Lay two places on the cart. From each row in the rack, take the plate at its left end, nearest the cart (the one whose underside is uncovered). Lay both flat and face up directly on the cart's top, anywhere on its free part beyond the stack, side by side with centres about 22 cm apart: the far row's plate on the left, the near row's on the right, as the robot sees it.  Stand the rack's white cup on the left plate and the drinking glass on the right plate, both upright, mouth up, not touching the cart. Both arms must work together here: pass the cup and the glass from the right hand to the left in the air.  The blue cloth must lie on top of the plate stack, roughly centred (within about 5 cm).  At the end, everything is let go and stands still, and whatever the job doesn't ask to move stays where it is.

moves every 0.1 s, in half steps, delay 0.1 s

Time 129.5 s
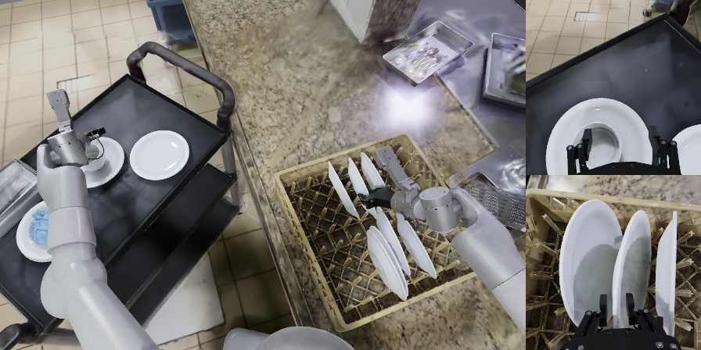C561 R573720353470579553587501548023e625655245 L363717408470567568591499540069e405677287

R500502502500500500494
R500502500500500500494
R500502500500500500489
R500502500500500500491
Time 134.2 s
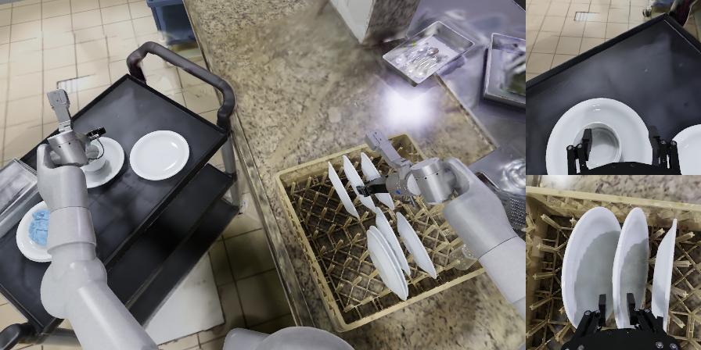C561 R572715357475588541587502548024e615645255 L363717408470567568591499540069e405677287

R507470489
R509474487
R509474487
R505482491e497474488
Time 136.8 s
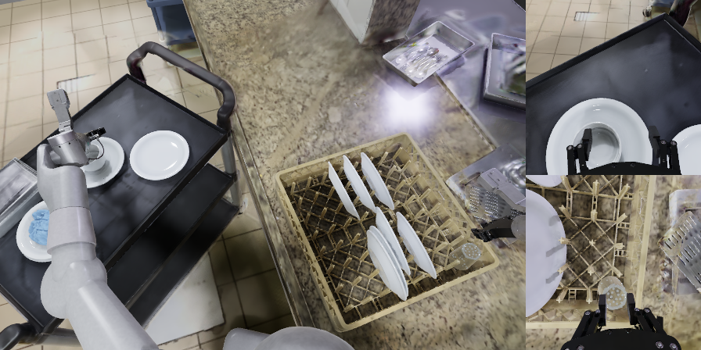C561 R642711321498595532588486545024e631647221 L363717408470567568591499540069e405677287

R511504487e503506492
R504500498
hold
hold
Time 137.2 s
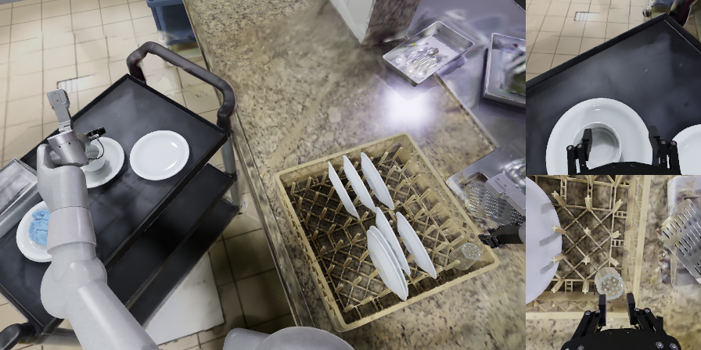C561 R644712318499595531589487544024e632648219 L363717408470567568591499540069e405677287

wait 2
R502508498500502500505
R502516498500502500505
R500524496500500500516
R500528496500500500514
R500528496500500502509
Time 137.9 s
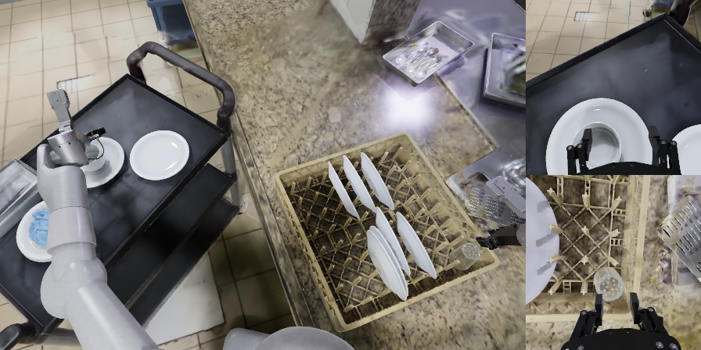C561 R645715318500595531589486543036e632649218 L363717408470567568591499540069e405677287

R500526496
R500522498498498500515
R498520498498498500515
R500518498500500500510
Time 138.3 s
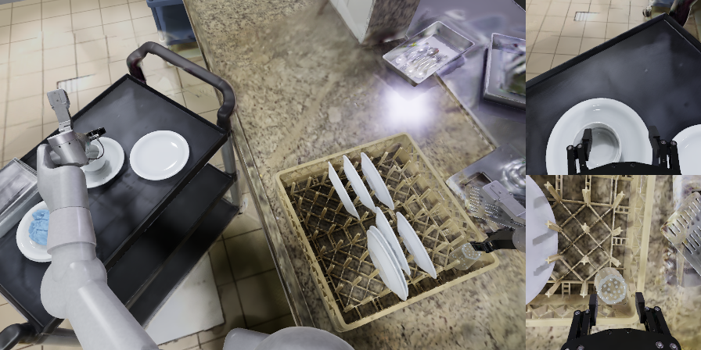C561 R645719317499595531589487543050e632650218 L363717408470567568591499540069e405677287

R500518498
R500516498
R498512498
R498512498
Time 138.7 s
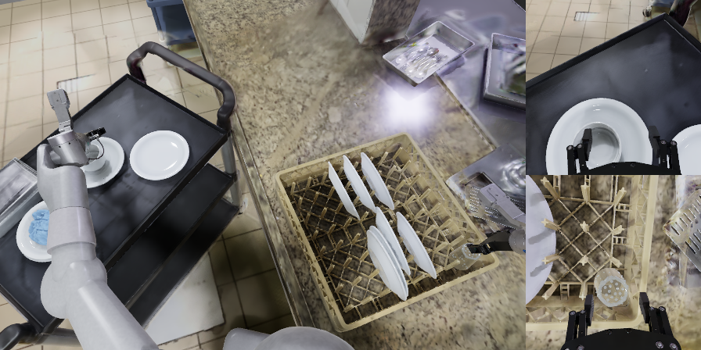C561 R646722317499595531589487543056e633651218 L363717408470567568591499540069e405677287

R498510500
R498508500
R500506500500500500511
R500508500500500500511
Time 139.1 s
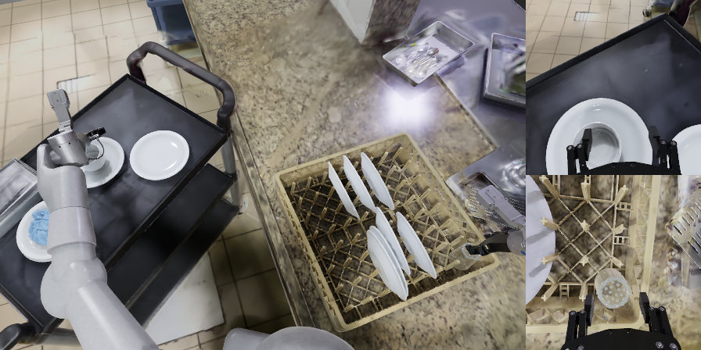C561 R645724317499595531589487543057e633652218 L363717408470567568591499540069e405677287

R500510500500500500508
R500510500
R498510500
R498508498
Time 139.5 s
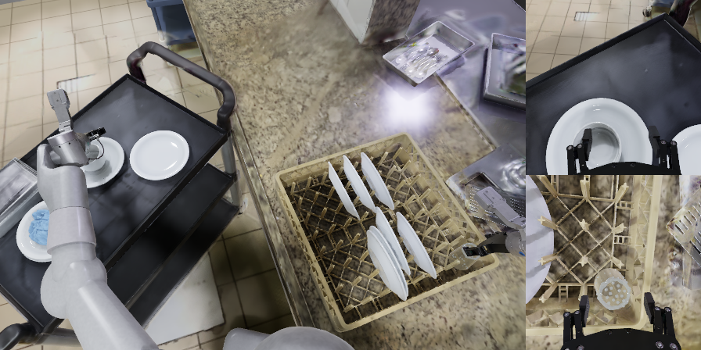C561 R646726317499595531589487543066e633652218 L363717408470567568591499540069e405677287

R500510498
R500510500
R500510500
R500506500
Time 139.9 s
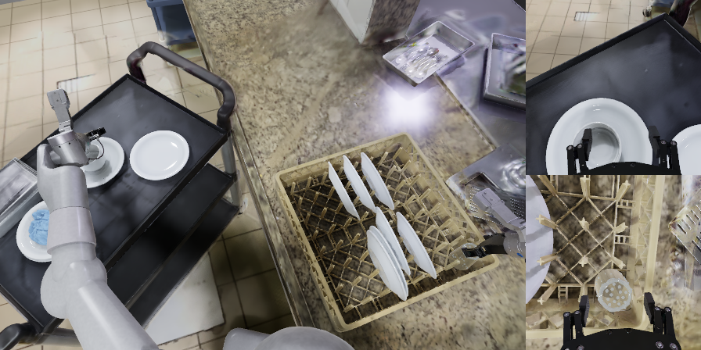C561 R646728317499595531589487543067e633653218 L363717408470567568591499540069e405677287

hold
hold
hold
R500506500
R504514500
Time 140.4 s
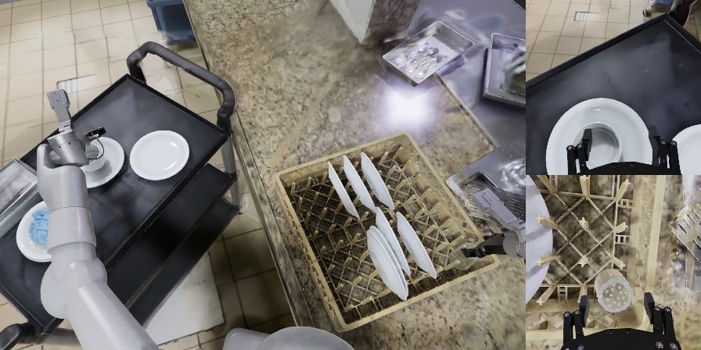C561 R646728317499595531589487543067e633653218 L363717408470567568591499540069e405677287

R506522497
R506524497
R506522497500498502500
R506520497
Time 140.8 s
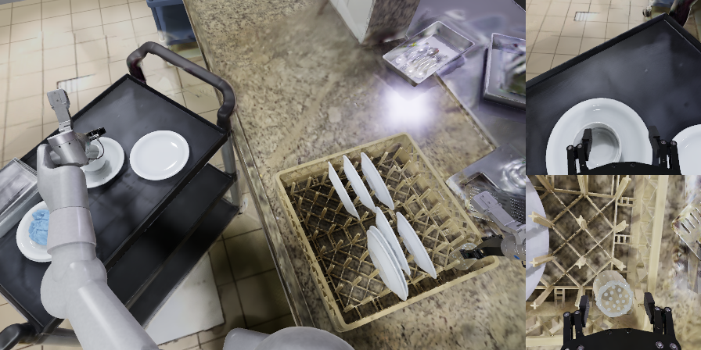C561 R646732317499595531589487543067e633654219 L363717408470567568591499540069e405677287

R506518495
R504518496
R504518496
R502516496
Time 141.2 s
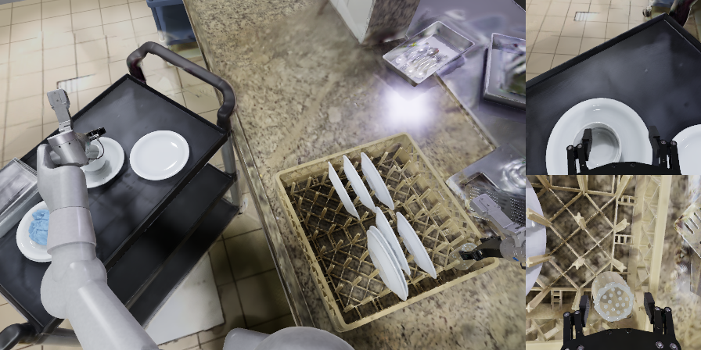C561 R647735317498595532589487544067e633654219 L363717408470567568591499540069e405677287

R502516496
R502514496
R502514496
R502512496
